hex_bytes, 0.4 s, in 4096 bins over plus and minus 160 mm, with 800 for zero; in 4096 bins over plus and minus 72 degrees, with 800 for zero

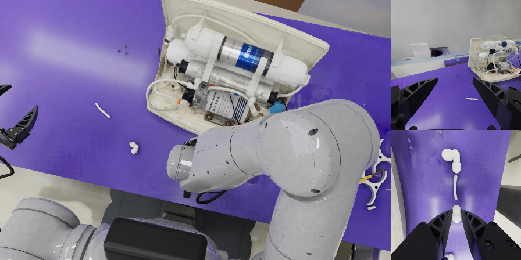R -16 914 43, -4 100 1, -23 0 -97, 17. L -404 719 195, 57 28 77, 80 3 -60, 90. Camera 945, 0 99 17, 100 0 0

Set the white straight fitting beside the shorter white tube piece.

80B80188B800800800E16800800800800800800000
